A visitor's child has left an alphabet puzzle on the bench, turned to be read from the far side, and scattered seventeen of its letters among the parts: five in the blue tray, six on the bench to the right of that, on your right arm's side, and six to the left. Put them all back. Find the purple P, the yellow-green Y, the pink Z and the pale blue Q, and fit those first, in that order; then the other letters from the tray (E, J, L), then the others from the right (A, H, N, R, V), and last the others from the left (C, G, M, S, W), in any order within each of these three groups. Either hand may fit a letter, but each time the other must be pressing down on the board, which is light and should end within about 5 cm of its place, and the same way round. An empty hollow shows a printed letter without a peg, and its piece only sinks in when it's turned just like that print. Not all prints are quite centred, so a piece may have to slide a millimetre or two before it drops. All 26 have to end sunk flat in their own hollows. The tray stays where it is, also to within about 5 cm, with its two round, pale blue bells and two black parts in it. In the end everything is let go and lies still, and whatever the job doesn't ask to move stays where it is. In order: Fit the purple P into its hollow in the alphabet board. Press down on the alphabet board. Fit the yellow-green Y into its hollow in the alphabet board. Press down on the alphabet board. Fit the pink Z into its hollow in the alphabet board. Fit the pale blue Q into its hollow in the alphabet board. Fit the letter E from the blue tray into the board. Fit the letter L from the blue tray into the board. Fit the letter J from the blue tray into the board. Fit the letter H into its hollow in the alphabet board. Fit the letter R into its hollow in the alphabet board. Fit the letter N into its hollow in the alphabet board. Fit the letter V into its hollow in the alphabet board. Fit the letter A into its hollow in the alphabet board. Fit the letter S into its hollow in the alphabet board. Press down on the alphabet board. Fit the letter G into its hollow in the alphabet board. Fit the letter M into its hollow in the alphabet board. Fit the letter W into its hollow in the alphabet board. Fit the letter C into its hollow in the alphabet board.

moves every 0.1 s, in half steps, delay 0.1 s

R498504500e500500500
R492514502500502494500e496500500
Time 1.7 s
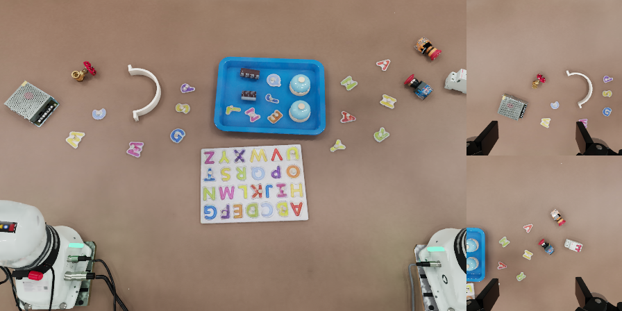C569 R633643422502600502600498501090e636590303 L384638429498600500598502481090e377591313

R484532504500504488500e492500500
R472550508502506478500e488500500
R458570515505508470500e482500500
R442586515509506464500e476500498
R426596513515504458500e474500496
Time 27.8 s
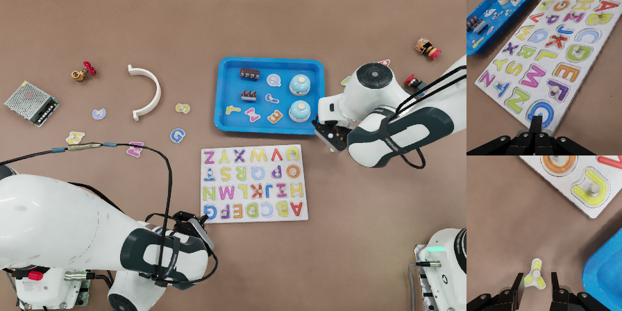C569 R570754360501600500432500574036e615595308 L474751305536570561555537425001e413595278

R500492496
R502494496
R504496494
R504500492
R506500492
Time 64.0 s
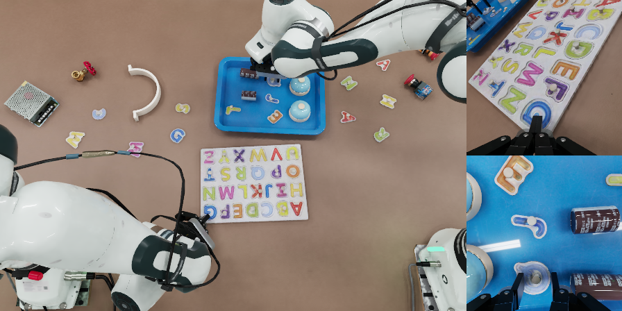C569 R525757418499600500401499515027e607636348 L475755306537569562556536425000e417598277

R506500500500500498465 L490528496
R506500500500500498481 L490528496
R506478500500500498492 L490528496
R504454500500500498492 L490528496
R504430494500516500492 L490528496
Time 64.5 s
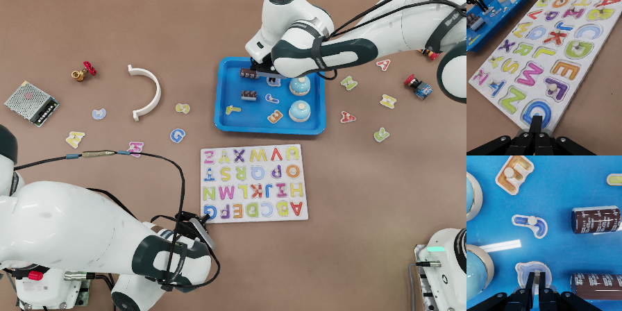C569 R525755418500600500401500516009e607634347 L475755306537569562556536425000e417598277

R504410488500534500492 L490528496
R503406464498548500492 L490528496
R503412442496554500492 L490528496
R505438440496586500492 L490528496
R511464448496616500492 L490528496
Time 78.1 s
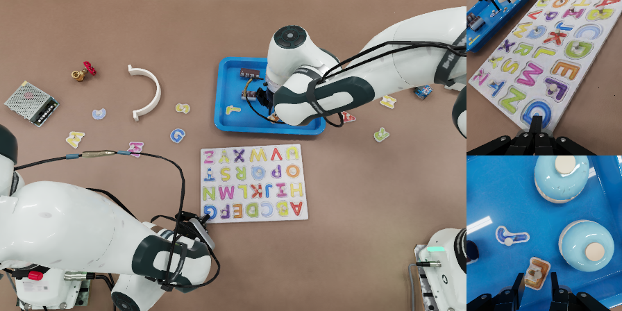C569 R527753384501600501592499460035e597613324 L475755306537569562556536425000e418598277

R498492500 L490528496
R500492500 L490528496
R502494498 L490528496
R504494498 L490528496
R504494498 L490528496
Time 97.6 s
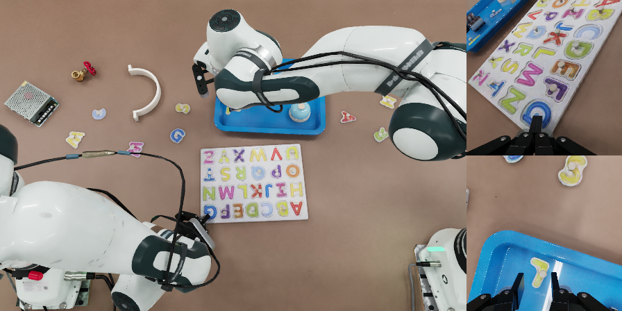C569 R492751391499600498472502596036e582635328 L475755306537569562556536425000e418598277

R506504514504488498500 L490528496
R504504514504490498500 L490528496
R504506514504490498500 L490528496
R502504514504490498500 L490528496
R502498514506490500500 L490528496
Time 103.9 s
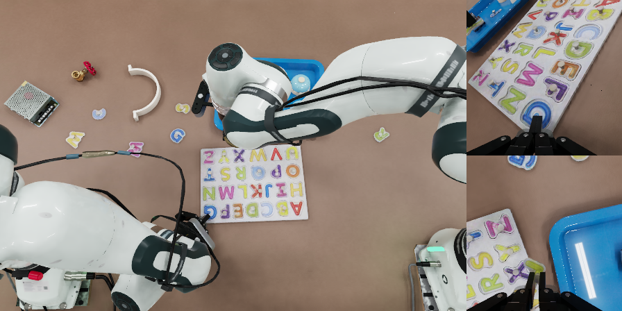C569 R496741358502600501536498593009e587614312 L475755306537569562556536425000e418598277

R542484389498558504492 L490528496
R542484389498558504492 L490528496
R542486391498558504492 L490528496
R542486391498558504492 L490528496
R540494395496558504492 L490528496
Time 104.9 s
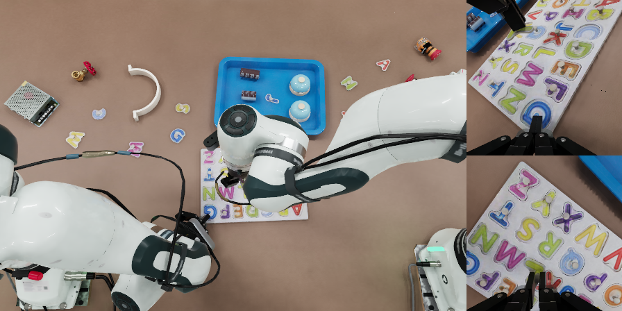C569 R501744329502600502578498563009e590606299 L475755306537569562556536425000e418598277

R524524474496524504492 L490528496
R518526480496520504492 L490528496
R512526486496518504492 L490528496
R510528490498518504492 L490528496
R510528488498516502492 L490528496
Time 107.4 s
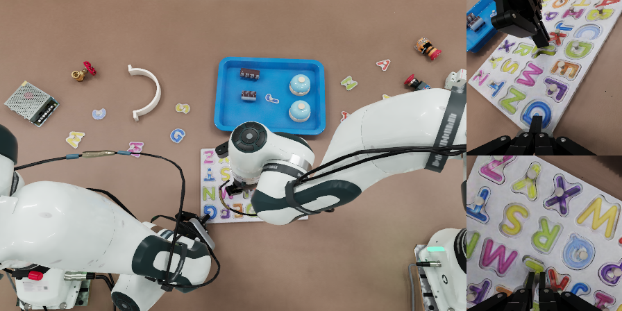C569 R504755326500600500587500550009e586608298 L475755306537569562556536425000e418598277

L490528496
L490528496
L490528496
L490528496
R500504500 L490528496
R500508500 L490528496
R498510500 L490528496
R496512500 L490528496
R494514500 L490528496
R494516502 L490528496
R492518502 L490528496
R492520502 L490528496
R490520502 L490528496
R488520504 L490528496
R486520504 L490528496
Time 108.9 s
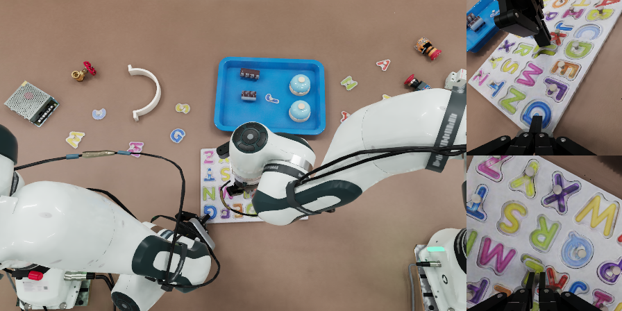C569 R505755325500600500587500550009e586608298 L475755306537569562556536425000e418598277

R484518504 L490528496
R482518506 L490528496
R480518506 L490528496
R480518506 L490528496
R482520506 L490528496
R482518506 L490528496
R480518506 L490528496
R480516506 L490528496
R480516506 L490528496
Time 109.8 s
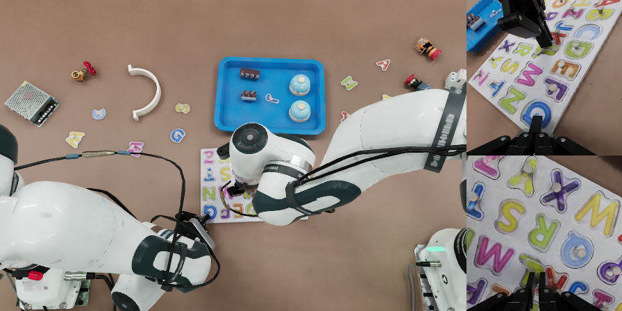C569 R505756325501600500587499550009e585609298 L475755306537569562556536425000e418598277

R482516506 L490528496
R486514504 L490528496
R492514502 L490528496
R498510500 L490528496
R498506500 L490528496
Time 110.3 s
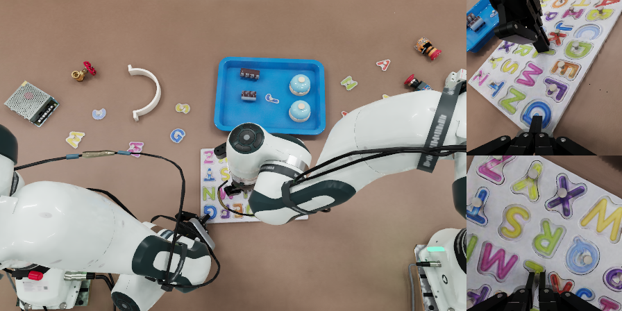C569 R503757326500600500587500550009e584610299 L475755306537569562556537425000e418598277

R498506500 L490528496
R498506500 L490528496
R498506500 L488528496
R498506500 L490528496
R498506500 L490528496
R498506500 L490528496
R498506500 L490528496
R498506500 L490528496
R498506500 L490528496
R498500500 L490528496
R500494500 L490528496
R500492500500500500520 L490528496
R500490500500500500520 L488528496
R500480500500500500520 L488528496
R500468500500500500509 L490528496
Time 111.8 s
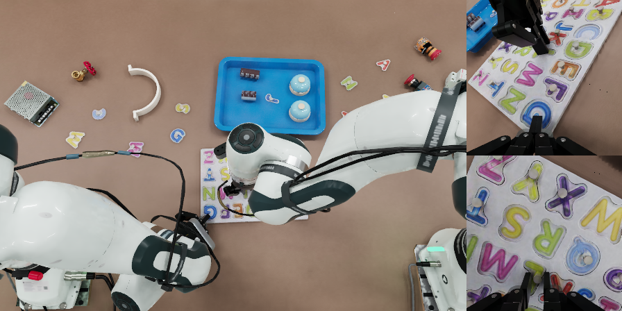C569 R502757326500600500587500550028e584610299 L475755306537569562556537425000e418598277

R502448500 L488528496
R506430498 L488528496
R514414502500482498500 L488528496
R522402506498466496500 L488528496
R532406525498452496500 L488528496
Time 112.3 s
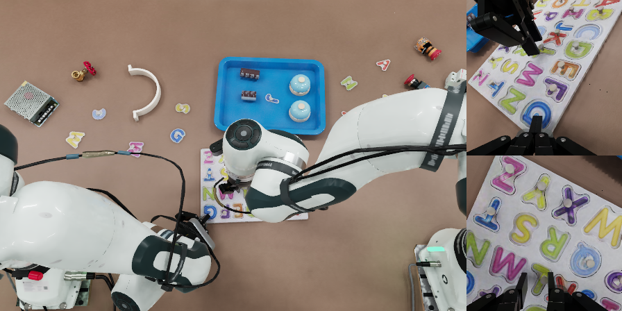C569 R500751327499600501584501554028e586609299 L475755306537569562556537425000e418598277

R541416545500444496500 L488528496
R545434563500442496508 L490528496
R549448571500440496508 L488528496
R549460573500438496508 L488528496
R547464573500438496500 L488528496
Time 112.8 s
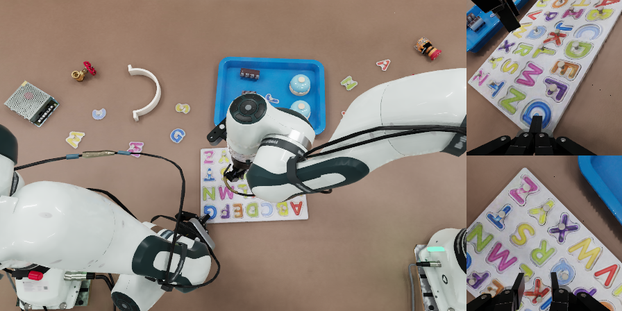C569 R503743340498600500559502581036e592605302 L475755306537569562556537425000e418598277

R545466573502438496500 L488528496
R543468573502438494500 L488528496
R541472573502438494500 L488528496
R541474573502436494500 L488528496
R539478575502436494500 L488528496
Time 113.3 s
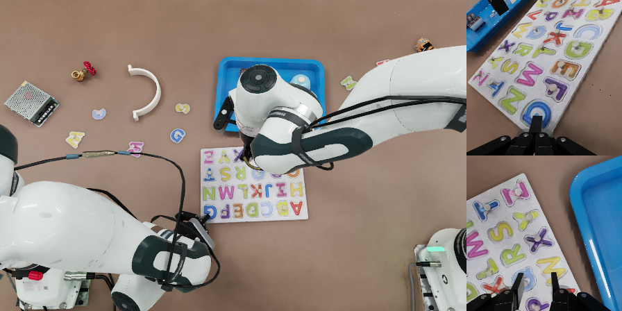C569 R508741352497600499530501595036e594605307 L475755306537569562556537425000e418598277

R539482577502436494500 L488528496
R537486577502438494500 L488528496
R535486577502438494500 L488528496
R535486577502438494500 L490528496
R535486577502438494500 L488528496
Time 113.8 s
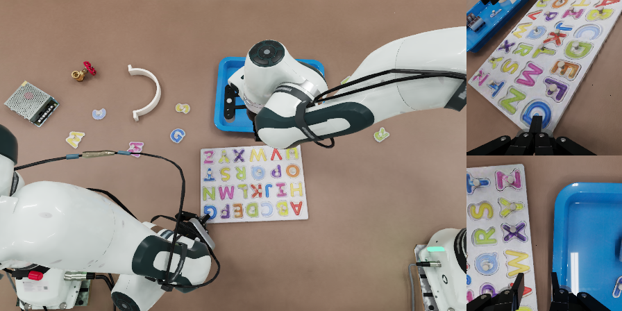C569 R512741366497600499495500600036e596607313 L475755306537569562556537425000e418598277

R535484577502438494500 L488528496
R535484577502438494500 L488528496
R535484579502436494500 L488528496
R535484579502436494500 L488528496
R535484579502438494500 L488528496
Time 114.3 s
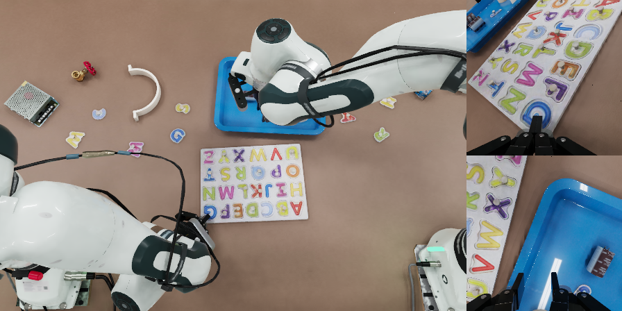C569 R517741382497600500456499590036e597611320 L475755306537569562556537425000e418598277

R535486579502438494500 L488528496
R533492577502438494500 L488528496
R533498577502438494500 L488528496
R529512566500440494500 L488528496
R527520552500444494500 L488528496
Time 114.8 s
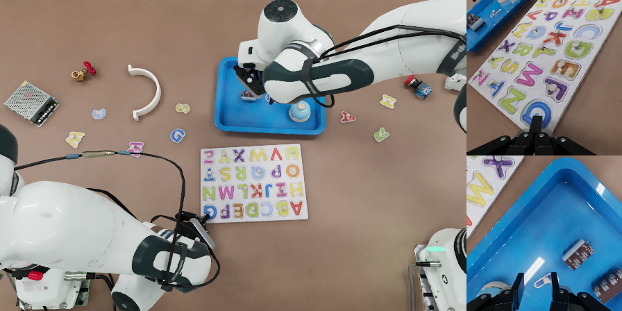C569 R521743395497600500430498571036e598615326 L475755306537569562556537425000e418598277

R523522538500454494500 L488528496
R516520524502458494500 L488528496
R512514516502462494500 L488528496
R510506512502464496500 L488528496
R510502512504468496500 L488528496
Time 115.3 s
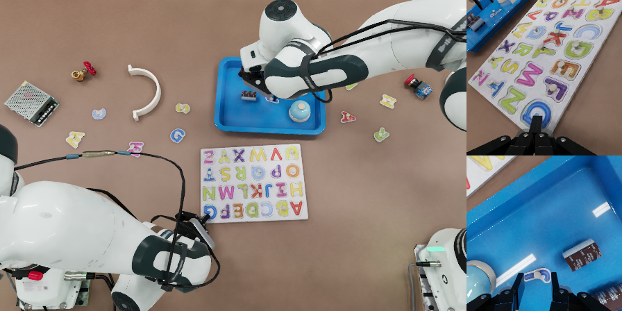C569 R522750398499600498416500553036e598620331 L475755306537569562556537425000e418598277

R510496512504474498500 L488528496
R510496512504476498500 L488528496
R510496512504476498500 L488528496
R510498512504474498500 L488528496
R510494512504478498500 L488528496
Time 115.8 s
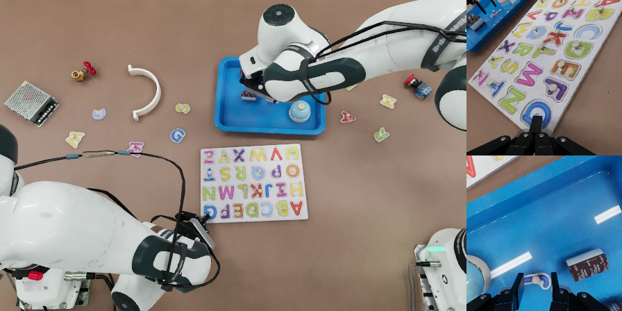C569 R522754398500600499410500543036e597622333 L475755306537569562556537425000e418598277

R510490512504484498500 L488528496
R510484512504488498500 L488528496
R510480512504490498500 L488528496
R510480512502492498500 L488528496
R510480512502492498500 L488528496
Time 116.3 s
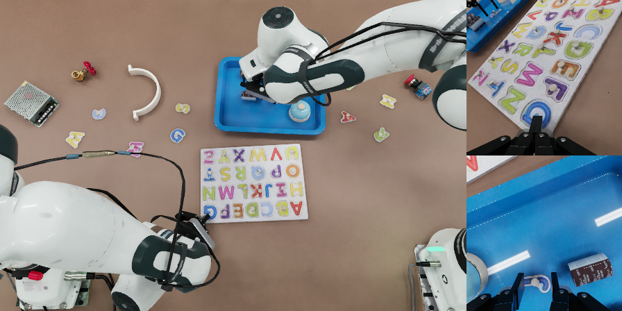C569 R522755399500600499408500539036e597623334 L475755306537569562556537425000e418598277

R512482508502494498500 L488528496
R512484504 L488528496
R510488498 L488528496
R508490494 L488528496
R506490492 L488528496
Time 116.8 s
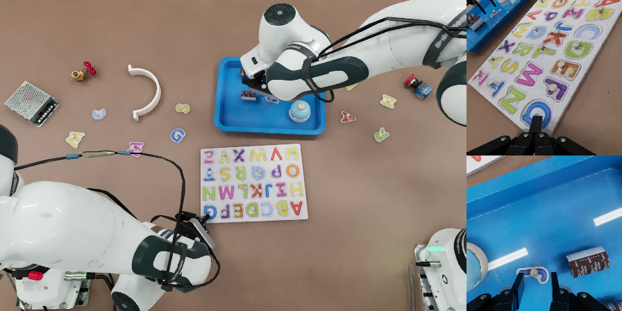C569 R523753400500600500407500537036e599622334 L475755306537569562556537425000e418598277

R506494494 L488528496
R504496494 L488528496
R504500496 L488528496
R504502496 L488528496
R504502496 L488528496
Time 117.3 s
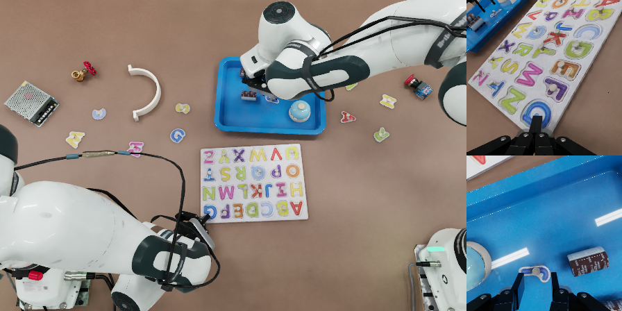C569 R523752400501600500407501537036e599622334 L475755306537569562556537425000e418598277

R502502496 L488528496
L488528496
L488528496
L488528496
L488528496
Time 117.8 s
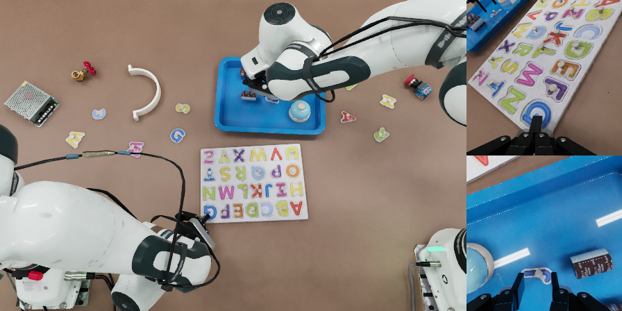C569 R524752399501600500407501537036e599621334 L475755306537569562556537425000e418598277

L488528496
L488528496
L488528496
R502512504 L488528496
R502522504 L488528496
R502528502 L488528496
R498530502 L488528496
R494526502 L488528496
R492522504 L488528496
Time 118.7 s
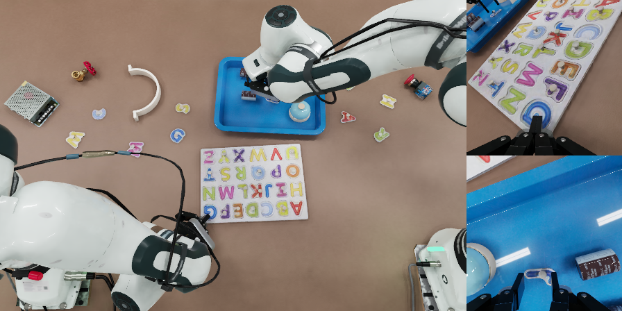C569 R525754399501600500407501537036e599622334 L475755306537569562556537425000e418598277

R490518506 L488528496
R490516506 L488528496
R492514506 L488528496
R492510508 L488528496
R494506508 L488528496
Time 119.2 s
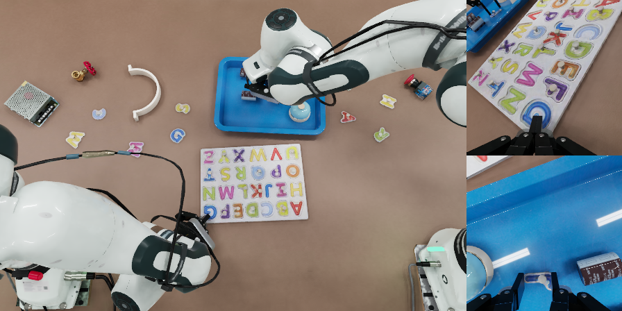C569 R525757399501600500407501536036e598622334 L475755306537569562556537425000e418598277

R494502508 L488528496
R496498506 L488528496
L488528496
L488528496
L488528496
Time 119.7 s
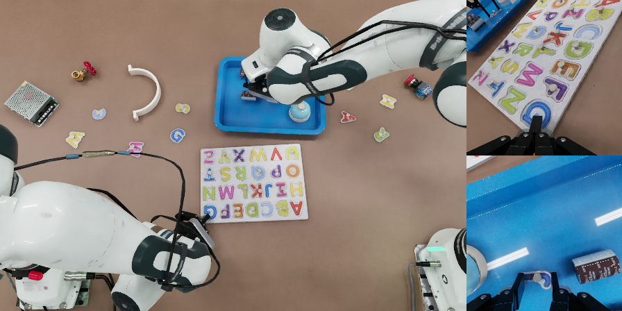C569 R524757400500600500407500537036e598624335 L475755306537569562556537425000e418598277

R502500496498500500464 L488528496
R502500496498500500464 L488528496
R502500496498500500465 L488528496
R502500496498500500481 L488528496
R502476496498500500492 L488528496
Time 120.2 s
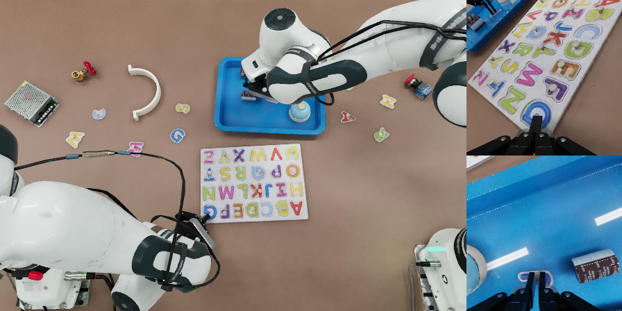C569 R524757400500600500407500537009e598623335 L475755306537569562556537425000e418598277

R502452494498500500492 L488528496
R502426490498506500492 L488528496
R504404482498512500492 L488528496
R505402460498524500492 L488528496
R505410438498532502492 L488528496
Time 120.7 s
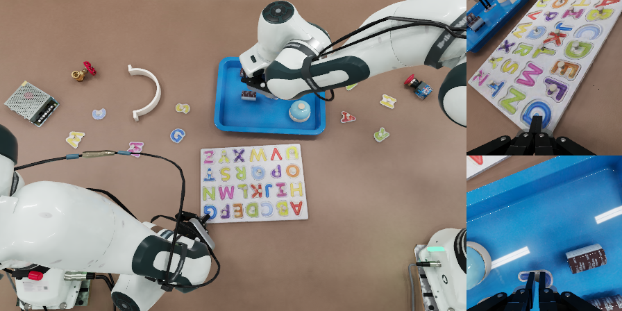C569 R523748401501600501409501541009e599620332 L475755306537569562556537425000e418598277

R506436410496538502492 L488528496
R508458392496540502492 L488528496
R510474382496540502492 L488528496
R508482382496542502492 L488528496
R508486386498542504492 L488528496
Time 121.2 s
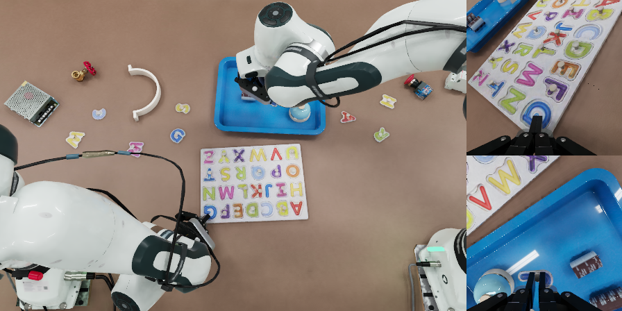C569 R521741384503600500423502564009e601611324 L475755306537569562556537425000e418598277

R508486392498544506492 L488528496
R508486396500544506492 L488528496
R508486398500544506492 L488528496
R508484398500542506492 L488528496
R508484398500542506492 L488528496
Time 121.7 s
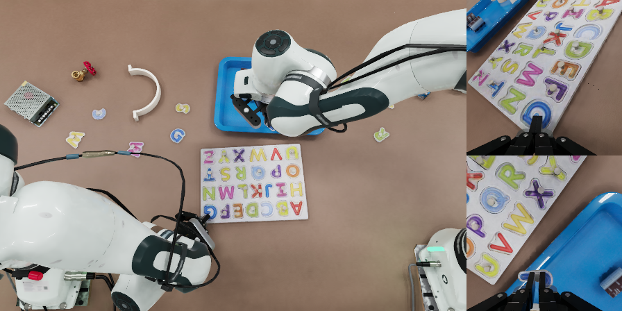C569 R520741368503600500440502580009e601606316 L475755306537569562556537425000e418598277

R508484398500544506492 L488528496
R508484398500544506492 L488528496
R508484398500544506492 L488528496
R508484400500544506492 L488528496
R508484400500544506492 L488528496
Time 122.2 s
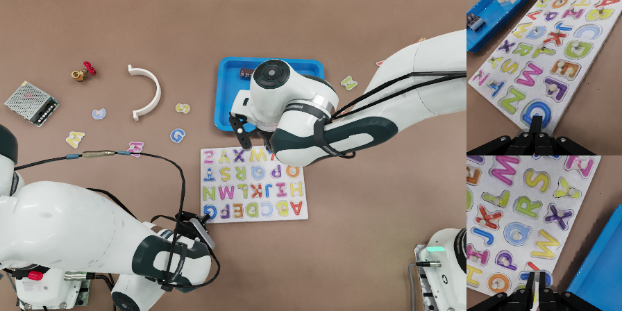C569 R518741350503600500463501593009e601602309 L475755306537569562556537425000e418598277

R508486402500544506492 L488528496
R508490404500544506492 L488528496
R508494404500542506492 L488528496
R511494432498532506492 L488528496
R511508446498526506492 L488528496
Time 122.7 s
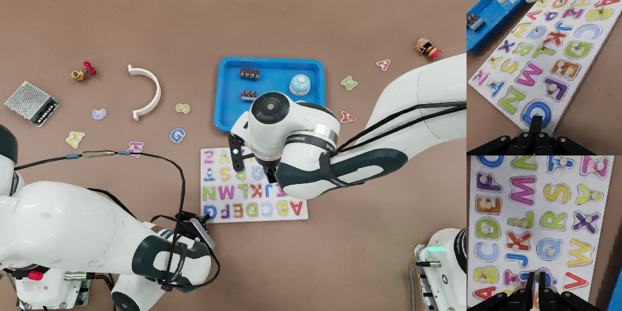C569 R517742333503600501486500599009e601599303 L475755306537569562556537425000e418598277

R511518460498522506492 L488528496
R509524464498522506492 L488528496
R508518472498516506492 L488528496
R504522480498512506492 L488528496
R502524488498512506492 L488528496
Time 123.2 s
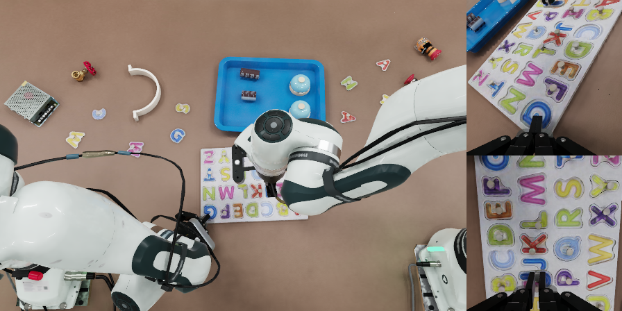C569 R518745327502600501496499600009e600599301 L475755306537569562556537425000e418598277

R502528492498510506492 L488528496
R502528494498510504492 L488528496
R502524494498508504492 L488528496
R500520494500506504492 L488528496
R498518496500504504492 L488528496
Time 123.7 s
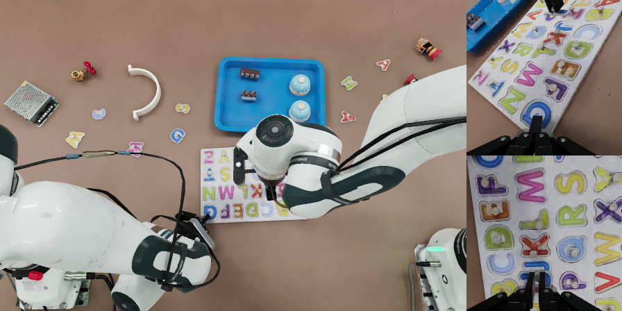C569 R519750326502600500501500600009e598601302 L475755306537569562556537425000e418598277

R498520496 L488528496
R500516498 L488528496
R498512500 L488528496
R498506500 L488528496
L488528496
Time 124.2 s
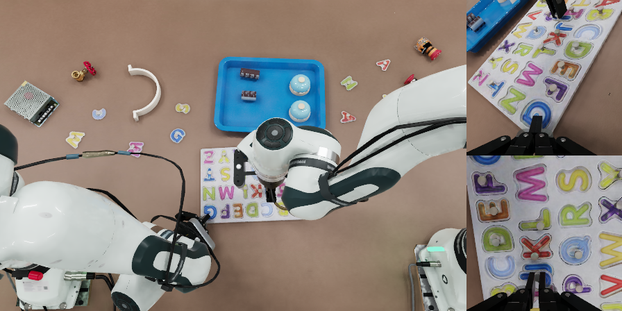C569 R519752326502600500501500600009e597602303 L475755306537569562556537425000e418598277

L488528496
L488528496
L488528496
L488528496
R504502498 L488528496
